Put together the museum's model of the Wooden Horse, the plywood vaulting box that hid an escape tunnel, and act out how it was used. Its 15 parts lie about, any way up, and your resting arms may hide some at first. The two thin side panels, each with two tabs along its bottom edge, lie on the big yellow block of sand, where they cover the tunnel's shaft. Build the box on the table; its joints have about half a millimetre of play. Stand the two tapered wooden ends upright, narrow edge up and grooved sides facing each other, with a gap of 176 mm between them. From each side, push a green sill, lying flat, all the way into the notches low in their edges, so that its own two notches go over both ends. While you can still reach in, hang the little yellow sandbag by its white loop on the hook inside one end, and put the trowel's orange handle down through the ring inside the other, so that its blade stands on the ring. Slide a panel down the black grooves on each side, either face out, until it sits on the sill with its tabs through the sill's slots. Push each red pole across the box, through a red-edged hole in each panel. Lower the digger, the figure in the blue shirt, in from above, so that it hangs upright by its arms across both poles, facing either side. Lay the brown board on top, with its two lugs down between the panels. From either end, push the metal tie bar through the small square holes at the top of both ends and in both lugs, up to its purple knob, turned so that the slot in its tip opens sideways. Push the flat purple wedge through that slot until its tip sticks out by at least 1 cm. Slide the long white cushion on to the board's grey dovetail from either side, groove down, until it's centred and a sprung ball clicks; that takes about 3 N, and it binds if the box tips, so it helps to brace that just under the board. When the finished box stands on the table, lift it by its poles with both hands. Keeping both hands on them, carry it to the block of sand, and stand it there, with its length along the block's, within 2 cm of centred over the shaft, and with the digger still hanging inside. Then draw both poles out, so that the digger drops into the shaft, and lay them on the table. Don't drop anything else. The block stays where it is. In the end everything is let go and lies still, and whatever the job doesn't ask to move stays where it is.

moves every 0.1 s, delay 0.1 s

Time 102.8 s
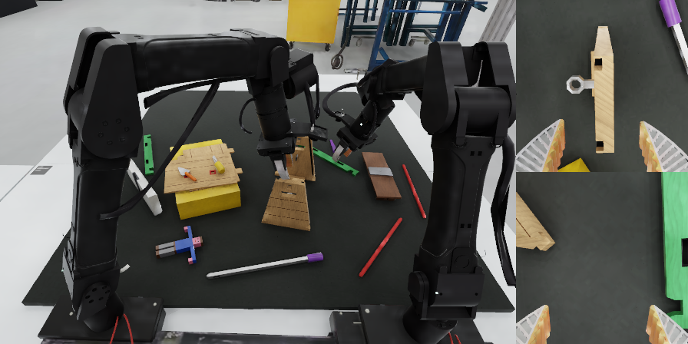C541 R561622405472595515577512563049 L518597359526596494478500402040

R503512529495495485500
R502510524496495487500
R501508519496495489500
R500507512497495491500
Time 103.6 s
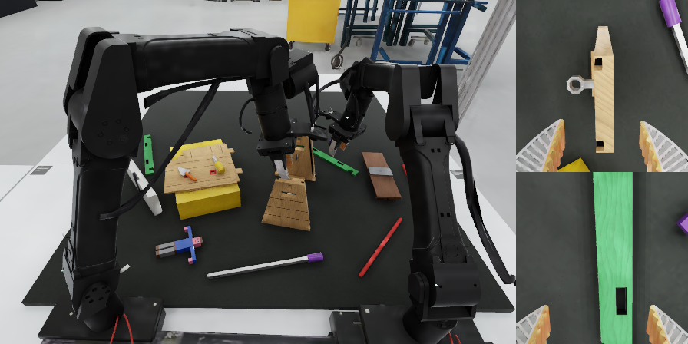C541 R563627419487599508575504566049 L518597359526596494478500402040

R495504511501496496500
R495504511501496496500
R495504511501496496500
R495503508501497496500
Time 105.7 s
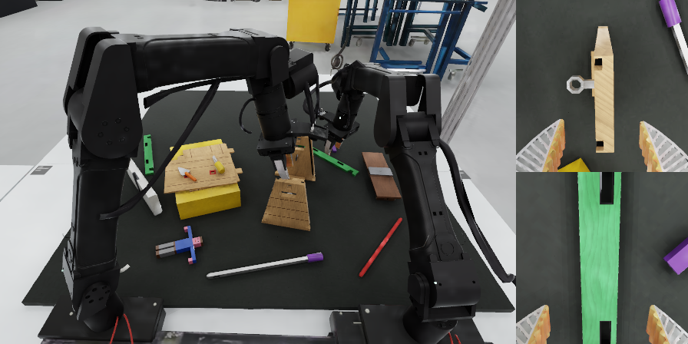C541 R561630424492599510573500569049 L518597359526596494478500402040

R499520504
R499518503501501501500
R499518502
R499518501
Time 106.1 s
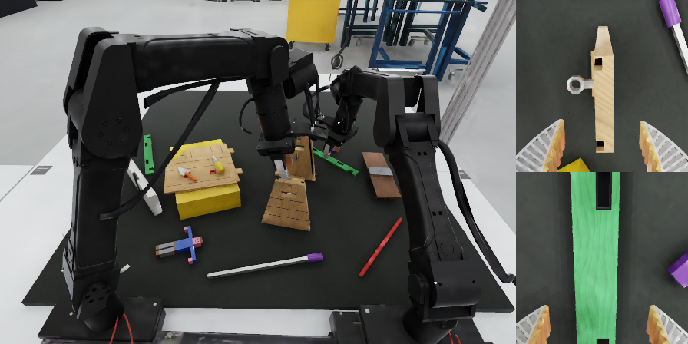C541 R561634425492599510573499569049 L518597359526596494478500402040

R499516500
R499515499499501500500
R499515499
R499513499
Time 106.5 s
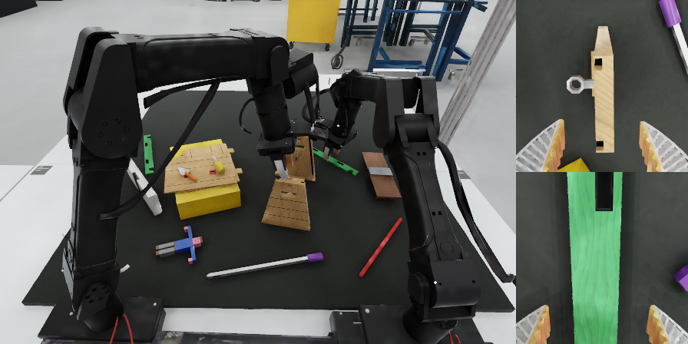C541 R561637425492599510573499569049 L518597359526596494478500402040

R499509500
R499508500
R499508500
R499508499
R499508499
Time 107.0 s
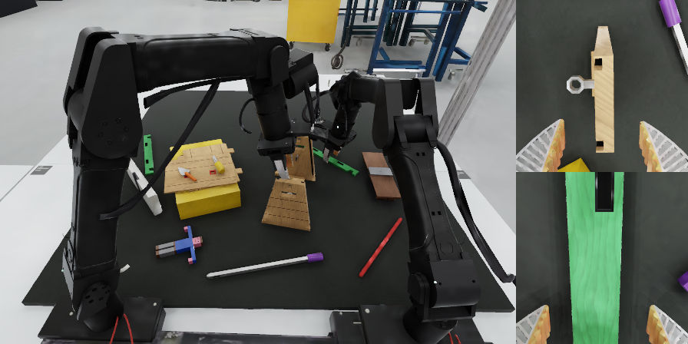C541 R561638425492599510573500569049 L518597359526596494478500402040

R499506499
R498502501
R498500502
hold
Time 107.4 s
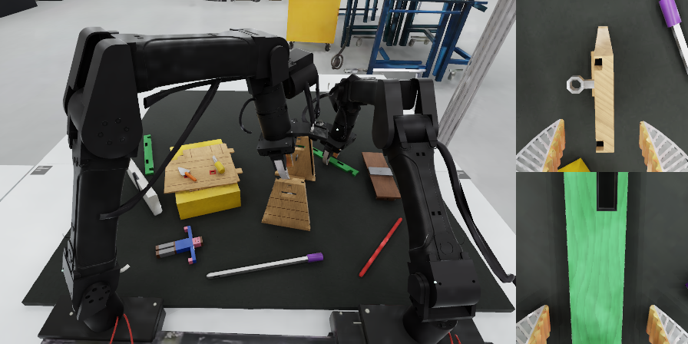C541 R561639425492599510573500569049 L518597359526596494478500402040

hold
hold
hold
hold
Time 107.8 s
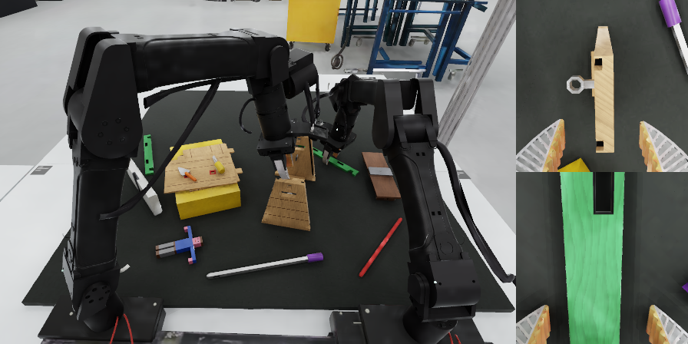C541 R561639425492599510573499569049 L518597359526596494478500402040

R499500499499500500460
R499500499499500500460
R500500499499500500470
R501499499499500500477
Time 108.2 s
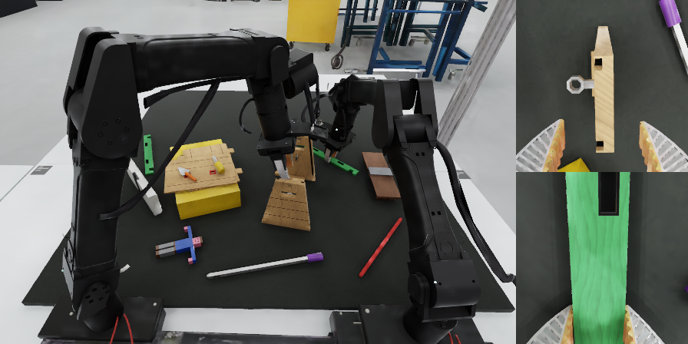C541 R561639425492599510573499568023 L518597359526596494478500402040

R501499499499500500477
R501499499500500500477
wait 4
R501492496498500500490 L505493499506497497540
R501484494 L509485497512495493540
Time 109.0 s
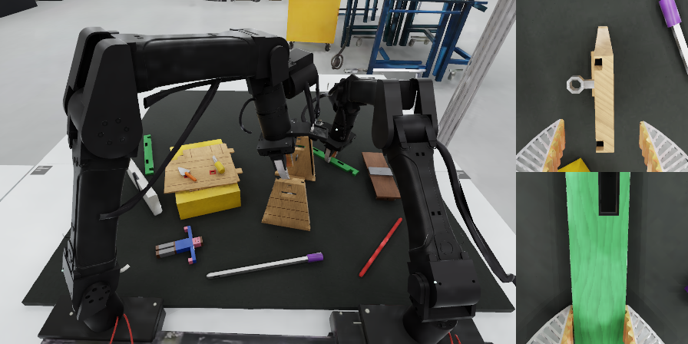C541 R561639425492599510573499568023 L518597359526596494478500402049

R501473493 L511479494519492490532
R501463495498500500490 L515474492524491487512
R501451494501501500490 L516483493526489486506
R500443494503501500490 L517492497527487485500
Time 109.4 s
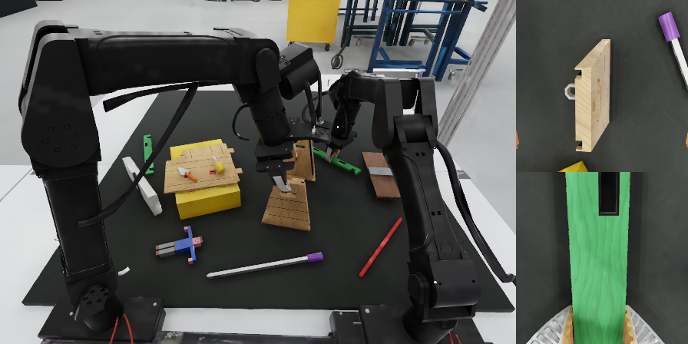C541 R561635423492599506573502568023 L519592353534594508482515403090

R500456491 L515498506521488488500
R499446488504505500490 L516501507521487487500
R497436487508510501490 L518501505523487486500
R496438488509510501490 L513501504520488488500
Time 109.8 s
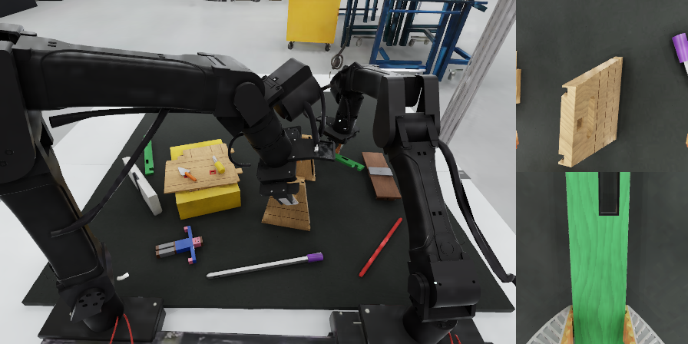C541 R561630419492600502575504566023 L521594347541587526489533406090

R494442481508515500490 L516497500521488485500
R493450476507520500490 L516496501523487483500
R495464479505517500490 L512495504520488485500
R494462481507520500490 L514495500521488484500
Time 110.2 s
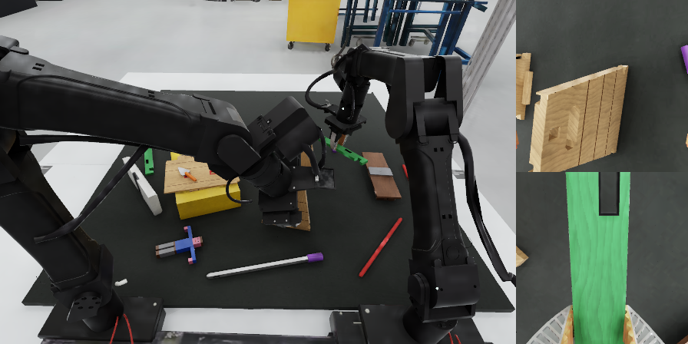C541 R559618411493600504583503556023 L522600341546579541495548413090

R495459481509523500490 L515493501522486481500
R497464484508519500490 L511492503519487484500
R495463484510521500490 L512492498520487483500
R494466483511524500490 L514491498522485480500
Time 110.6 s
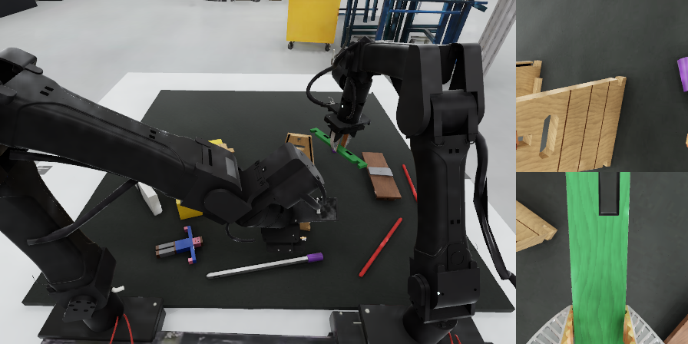C541 R558612403495600505592502539023 L524603336550567554503561421090

R493481474510528500490 L511500492524485480500
R491490475511529501490 L510507487525485481500
R492500478512530501490 L508508490524484482500
R493507482512530501490 L506505492522484482500
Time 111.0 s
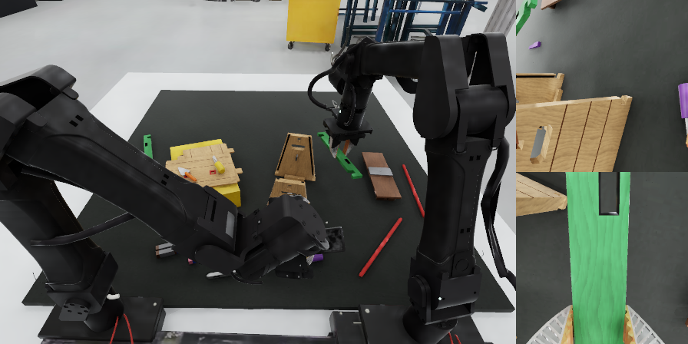C541 R555611391499600505599500517023 L527608330555549568514575435090

R495503492513524501490 L504497498517486484500
R494503494513522501490 L501497501513489488500
R493505493514522501490 L499500502511491493500
R494502494513519501490 L497504501509493497500
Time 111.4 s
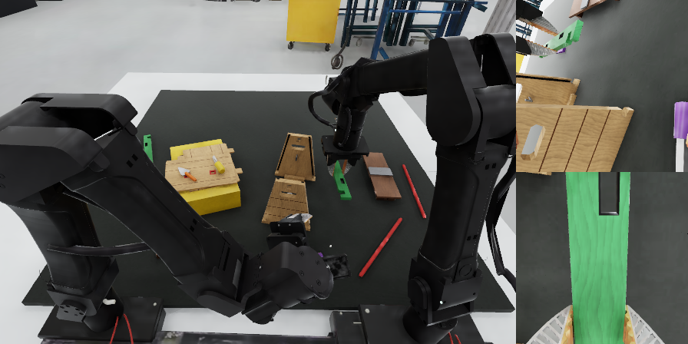C541 R553619381502600506600499494023 L529610326555533577526580447090

R491507496512515502490 L496506501507494499500
R490511500512512502490 L495503503506494499500
R490513499511510502490 L496502504505494499500
R488511502511506501490 L496504504505495500500
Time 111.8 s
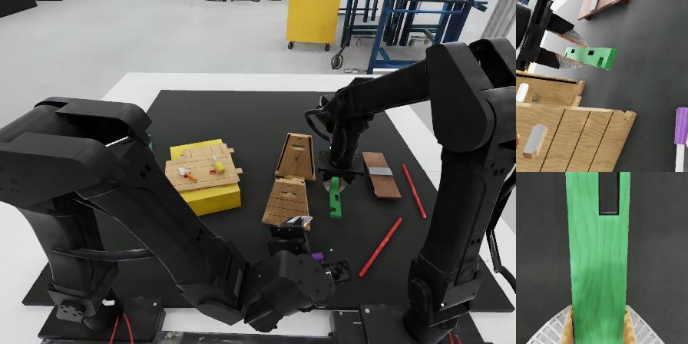C541 R551627375503600506598498481023 L529610326554529579529581450090

R488507508511504502490 L496505503505495501500
R489505510511502501490 L495506503505495501500
R491505509509502501490 L496504503504496502500
R495502509507502501490 L497501502502497500500
